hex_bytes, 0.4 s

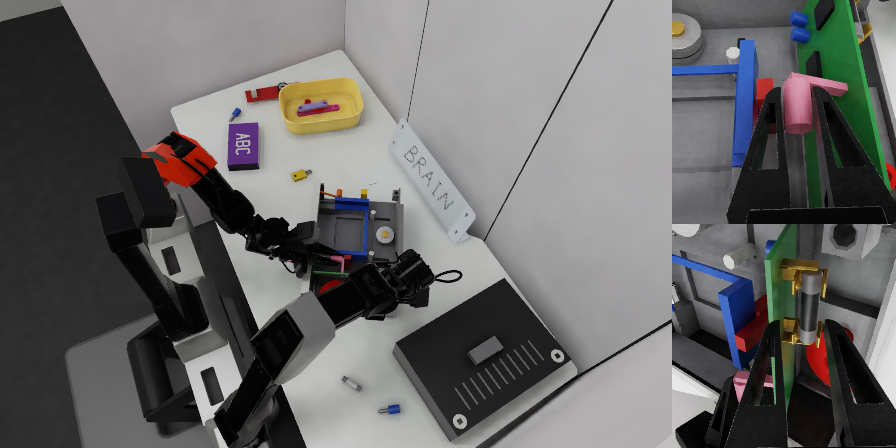R 82 1007 436, 5 83 56, -6 56 -83, 20. L -9 1020 506, 92 37 -8, -8 1 -100, 14. Camera 1157, 0 86 51, 100 0 0

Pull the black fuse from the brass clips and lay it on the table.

7FE818893800801800D077F97FD7F87FF7FA809FF5
